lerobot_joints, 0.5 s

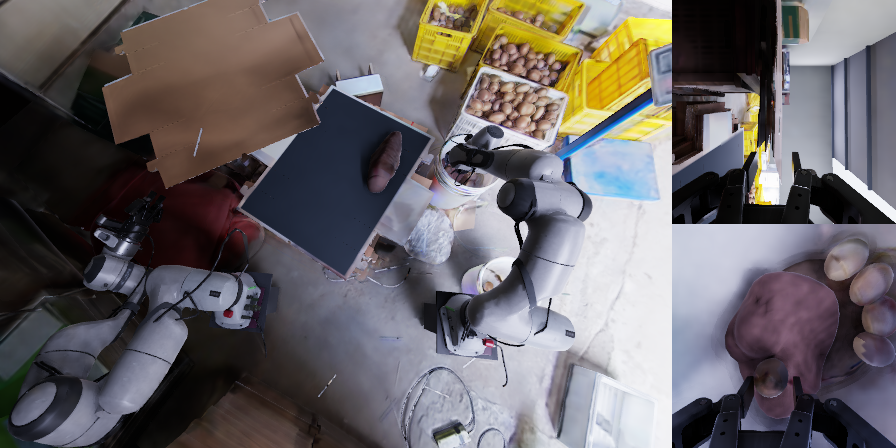R joints -8 60 7 -87 1 150 33, 697 -463 254, 6 11 -99, -64 -76 -12, 44. L joints -5 -62 97 -158 -35 131 40, 299 724 623, 94 -35 3, -3 0 100, 40. Camera 24 10 1466, 26 6 -96, 10 -99 -4
{"right_j1.pos": -8.2, "right_j2.pos": 60.1, "right_j3.pos": 7.4, "right_j4.pos": -86.9, "right_j5.pos": 1.0, "right_j6.pos": 149.5, "right_j7.pos": 33.4, "right_grip.pos": 50, "left_j1.pos": -5.1, "left_j2.pos": -61.8, "left_j3.pos": 97.0, "left_j4.pos": -157.9, "left_j5.pos": -35.0, "left_j6.pos": 130.6, "left_j7.pos": 40.2, "left_grip.pos": 45}

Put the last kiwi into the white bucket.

{"right_j1.pos": -8.4, "right_j2.pos": 60.3, "right_j3.pos": 7.6, "right_j4.pos": -87.3, "right_j5.pos": 1.2, "right_j6.pos": 151.6, "right_j7.pos": 32.9, "right_grip.pos": 50, "left_j1.pos": -5.1, "left_j2.pos": -61.8, "left_j3.pos": 97.0, "left_j4.pos": -157.9, "left_j5.pos": -35.0, "left_j6.pos": 130.6, "left_j7.pos": 40.2, "left_grip.pos": 45}
